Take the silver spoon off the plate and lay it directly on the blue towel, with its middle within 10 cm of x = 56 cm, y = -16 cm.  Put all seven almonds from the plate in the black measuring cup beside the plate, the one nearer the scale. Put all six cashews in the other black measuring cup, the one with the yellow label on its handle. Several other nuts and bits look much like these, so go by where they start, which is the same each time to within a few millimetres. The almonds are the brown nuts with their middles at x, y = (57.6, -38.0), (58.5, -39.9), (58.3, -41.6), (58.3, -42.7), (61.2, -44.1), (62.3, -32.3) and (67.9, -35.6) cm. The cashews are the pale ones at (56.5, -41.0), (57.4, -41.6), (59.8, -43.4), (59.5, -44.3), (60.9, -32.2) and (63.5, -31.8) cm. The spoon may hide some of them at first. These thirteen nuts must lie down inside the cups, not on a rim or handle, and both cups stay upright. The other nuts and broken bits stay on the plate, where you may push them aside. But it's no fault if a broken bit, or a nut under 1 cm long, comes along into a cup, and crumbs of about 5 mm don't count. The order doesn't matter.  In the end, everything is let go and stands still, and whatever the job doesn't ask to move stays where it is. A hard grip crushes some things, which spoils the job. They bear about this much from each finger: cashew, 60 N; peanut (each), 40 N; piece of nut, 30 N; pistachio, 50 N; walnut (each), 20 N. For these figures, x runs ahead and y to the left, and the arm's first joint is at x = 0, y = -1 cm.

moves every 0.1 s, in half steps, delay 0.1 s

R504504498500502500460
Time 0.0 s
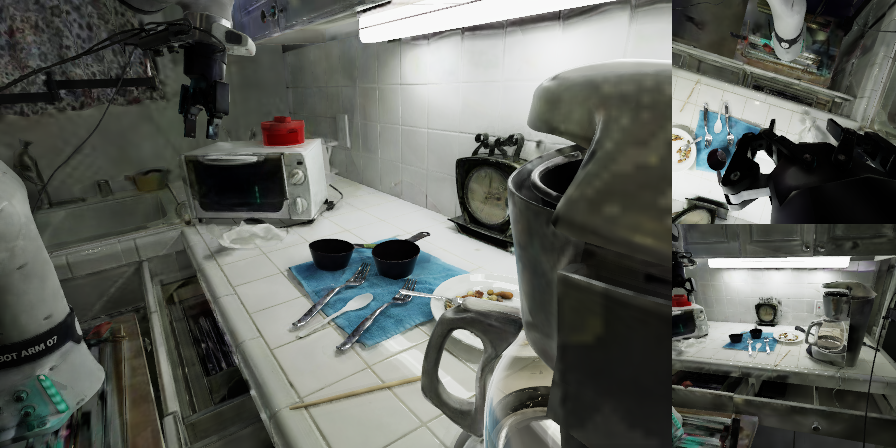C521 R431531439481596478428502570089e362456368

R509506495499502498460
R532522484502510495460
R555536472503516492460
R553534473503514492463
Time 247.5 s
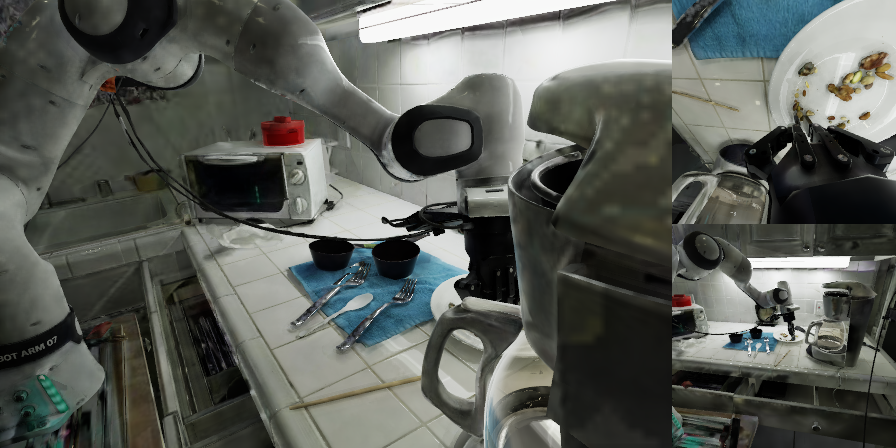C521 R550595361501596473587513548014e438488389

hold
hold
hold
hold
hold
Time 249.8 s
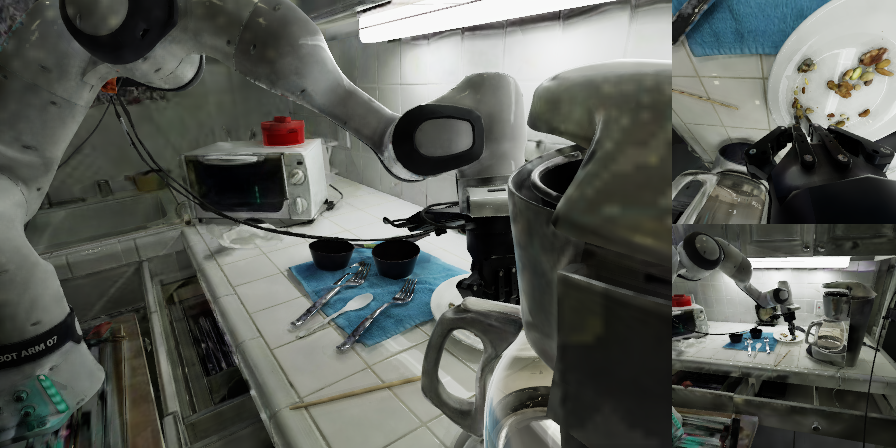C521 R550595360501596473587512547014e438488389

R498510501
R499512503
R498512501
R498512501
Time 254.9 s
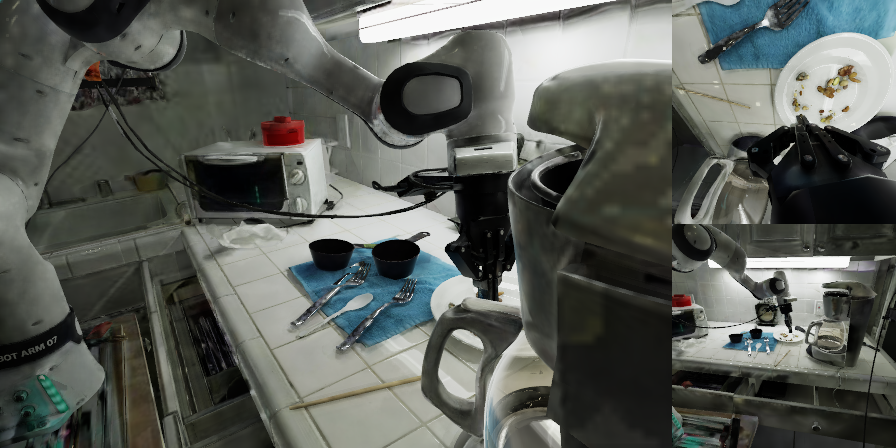C521 R547582367501597475588511546006e431481389

R425492570509504500494
R441494552507502501494
R440494553506502499494
R439494556506502499494
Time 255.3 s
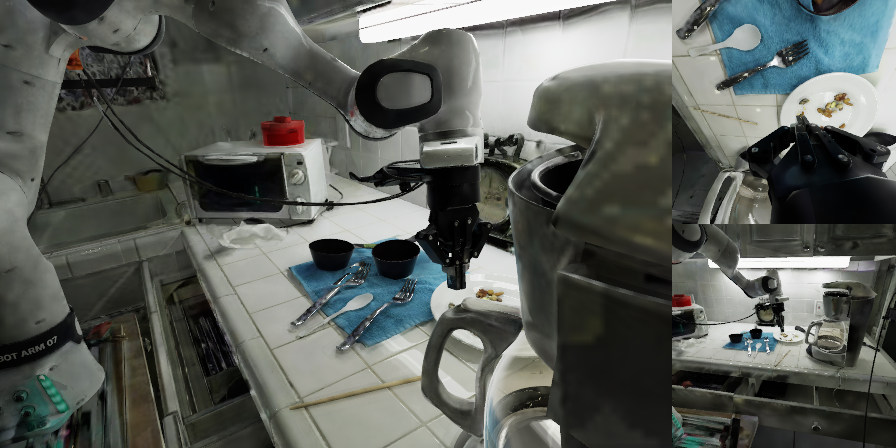C521 R538582376501598478588509546006e425475390

R432494564508504498494
R446492552506502499494
R445490555508502498494
R442490559509504500494
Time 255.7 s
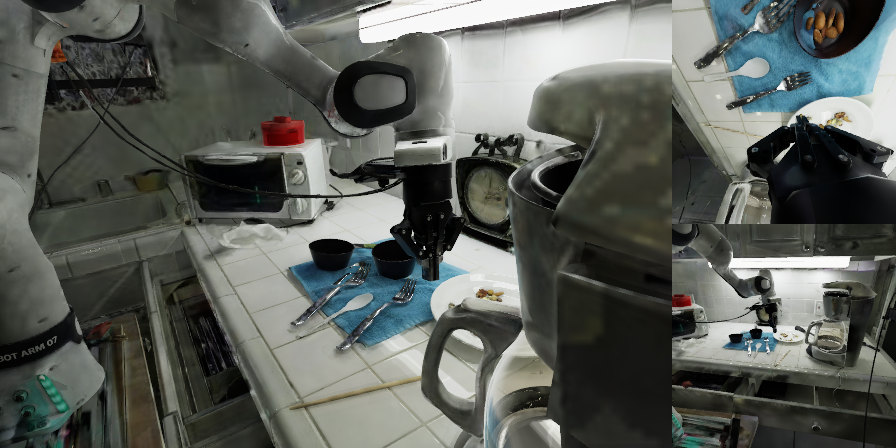C521 R531582385501598481589508545006e419471391

R433490568509504500494
R449490553506502499494
R446490557508502498494
R444490558508502498494
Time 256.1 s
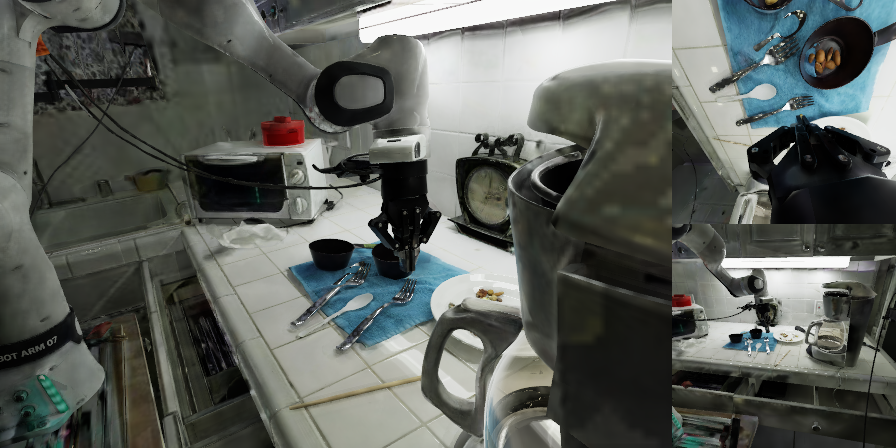C521 R523582393500599484590507543006e414467391

R435490567509504500494
R450490552506502499494
R449488555508502498494
R447490559508504498494
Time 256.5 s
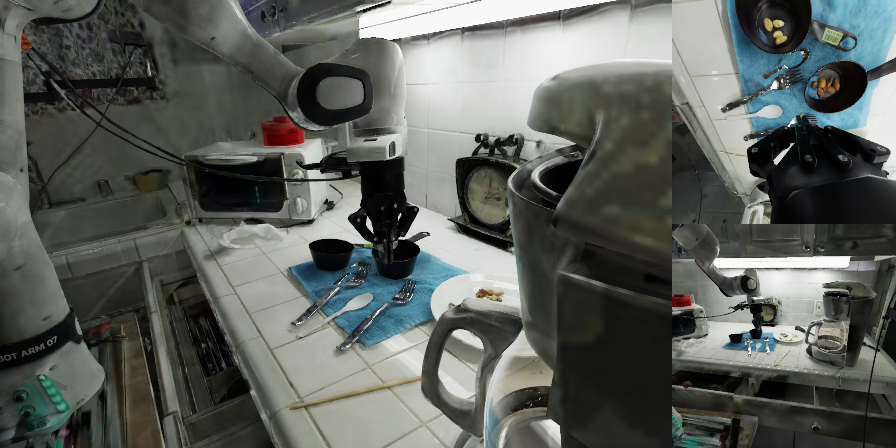C521 R515582402500599487590506543006e409464390

R440490567508504498494
R452490551506504499494
R449488555508504498494
R448488556508504498494
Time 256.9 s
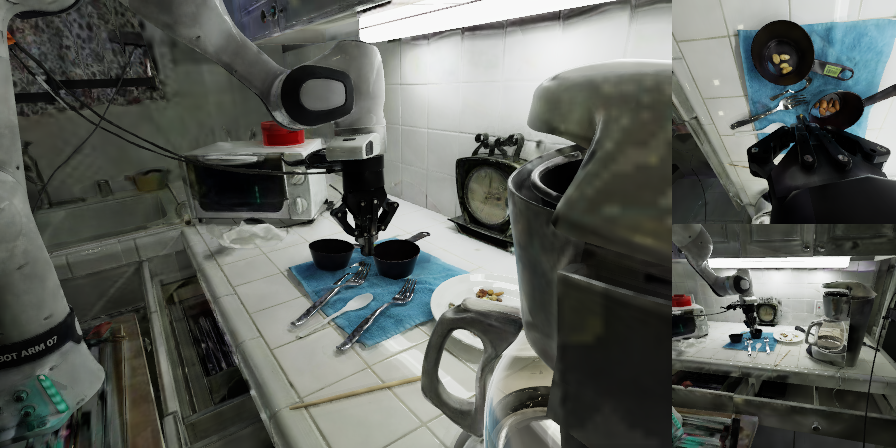C521 R507582411500599489591505541006e405462389

R440488567508504498494
R453488553506502499494
R452488556508504498494
R453488553511504499494
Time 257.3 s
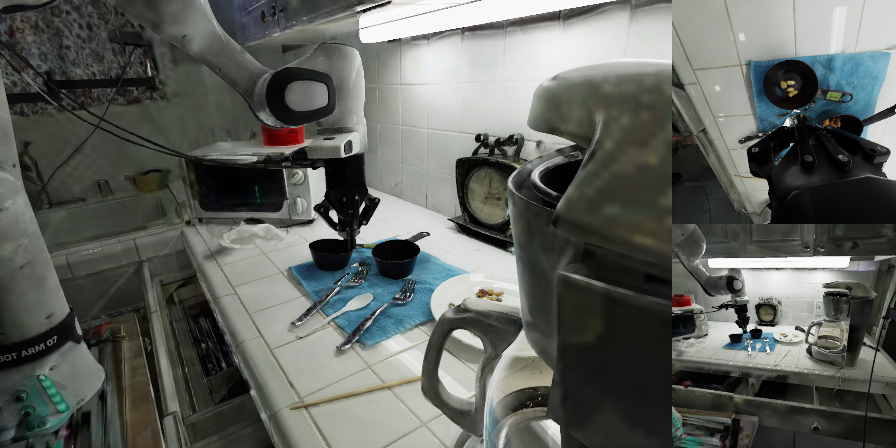C521 R500582420500600492592503540006e401460388

R457488549509504500494
R466496540511506499494
R476504532513506500494
R486518521513506500494
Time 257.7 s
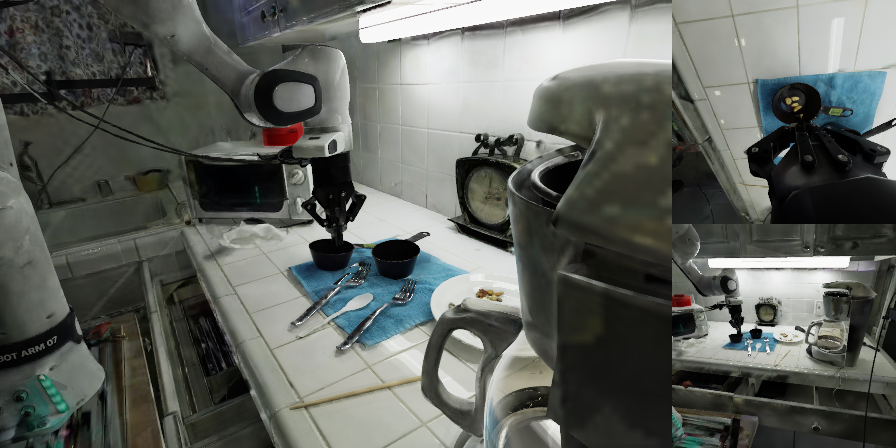C521 R494583425500600494592502539006e398459387

R492526515512506501494
R497526513510504502494
R501524511507502501494
R505522511505502502494
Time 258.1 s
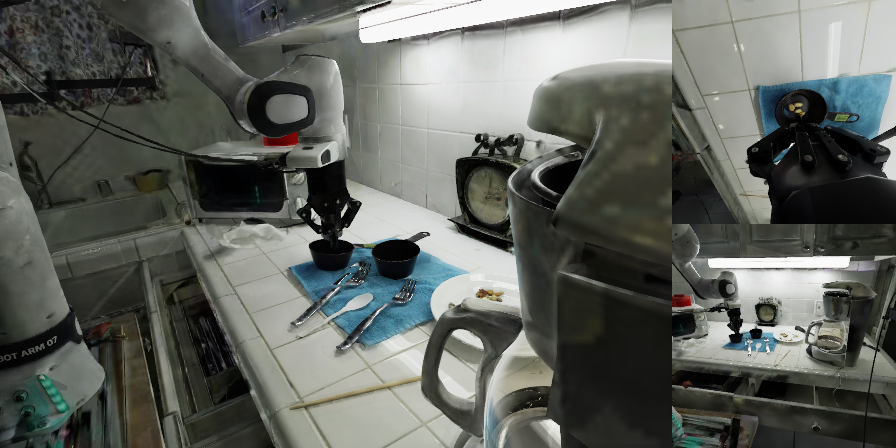C521 R492586426501600497593500537006e398459387

R508522512505502502494
R508520512505502502494
R509520513505500502494
R508520512
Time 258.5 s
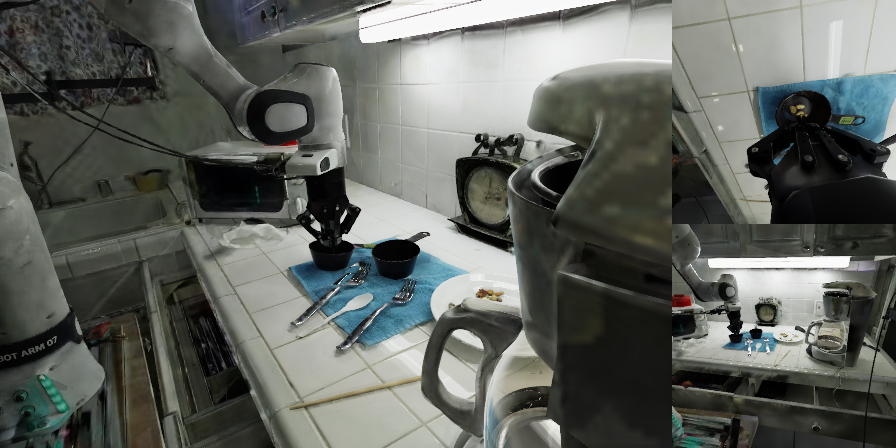C521 R491589426501600497593500537006e399460388

R509514513505500502514
R511508512505500502512
R511504512505500502512
R511502512505500502500
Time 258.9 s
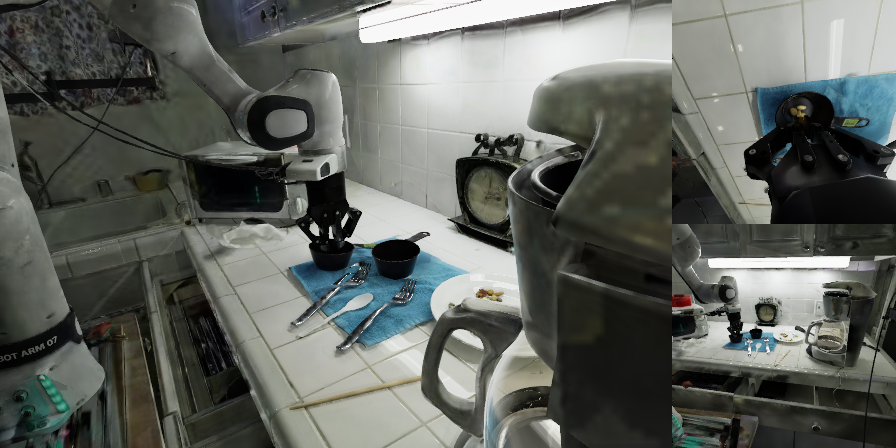C521 R491591426501600497593500536017e399460388

R511500512505500502500
R510500511505500502500
R509500509
R512500505
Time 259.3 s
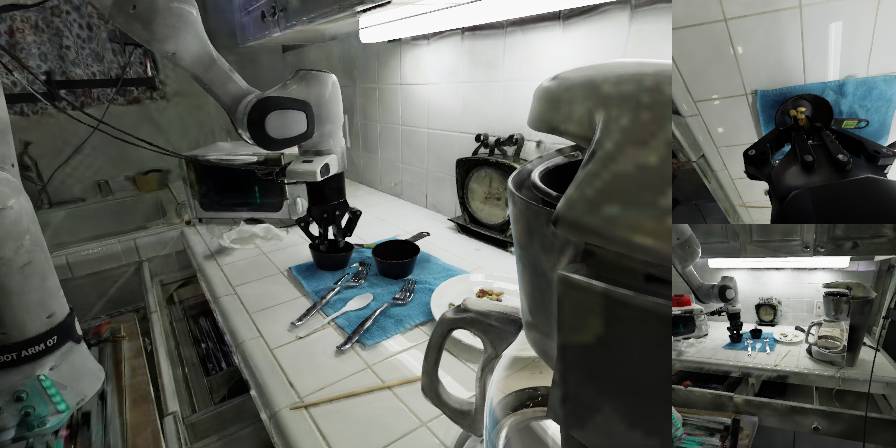C521 R491591427501600499593500536019e400460389

R510500502
R507500501
hold
hold
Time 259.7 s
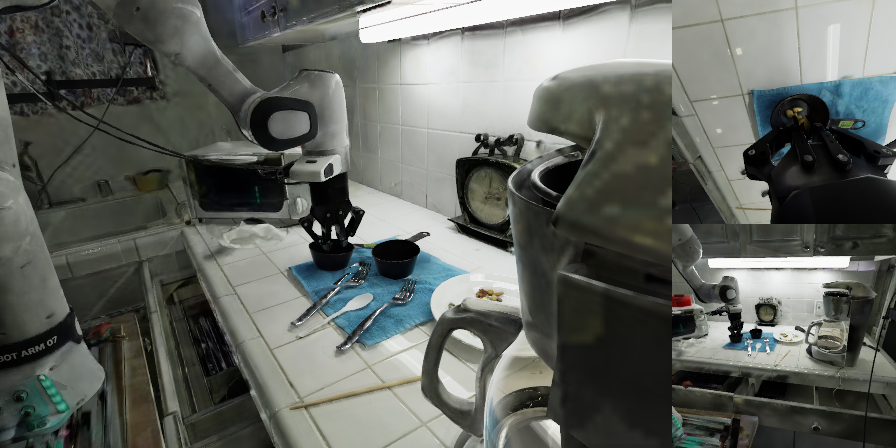C521 R493591428500600500593500536019e401461389

hold
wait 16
R500486500
R500476500
R500450500
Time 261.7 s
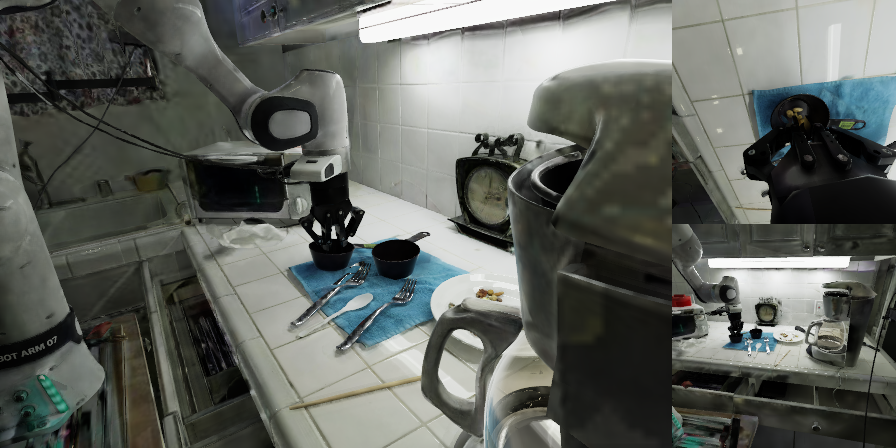C521 R492591428500600500593500537019e400460389

R500428500498502501500
R504434491494502501500
R511450483489504501500
R530476458484506499500
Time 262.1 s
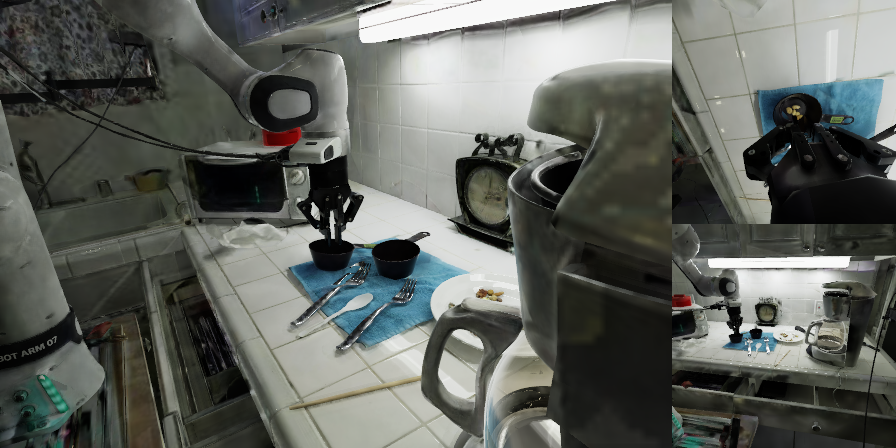C521 R492582428498600500593502537019e398459386

R548494435482508500500
R549504437484508499500
R558510430485506501500
R564512427485504501500
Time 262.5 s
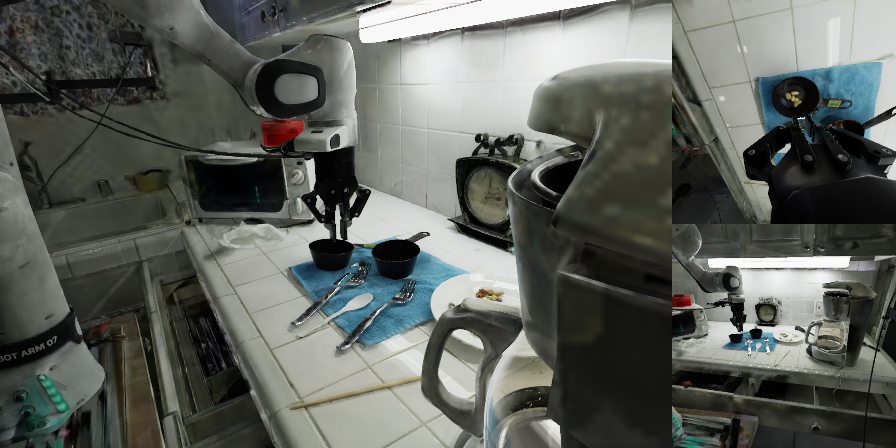C521 R496579421497600496594504534019e398459385

R572512421485502501500
R559512439487500500500
R562512437487500500500
R562512432485500501500
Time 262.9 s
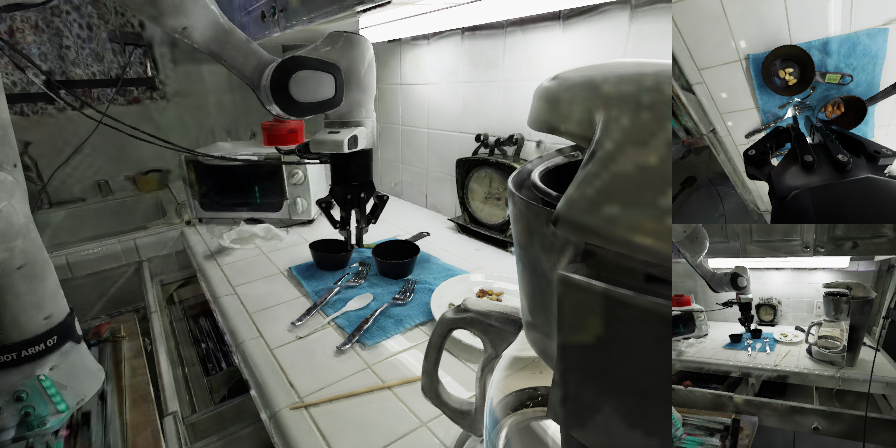C521 R503579412496600493595506530019e402461386

R570510422484500499500
R558510437487498500500
R561510435485498501500
R564510431485498501500
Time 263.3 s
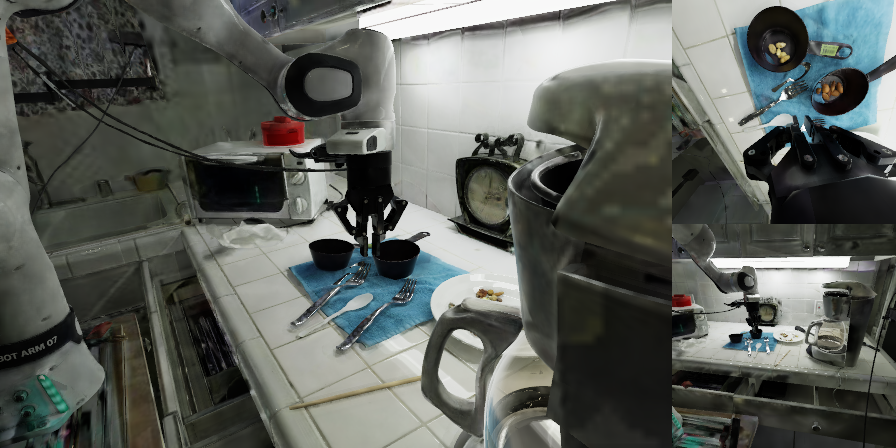C521 R510579403495599489596507528019e406462387

R573510422483500502500
R559512436485498501500
R562512432485498501500
R563512430485498501500
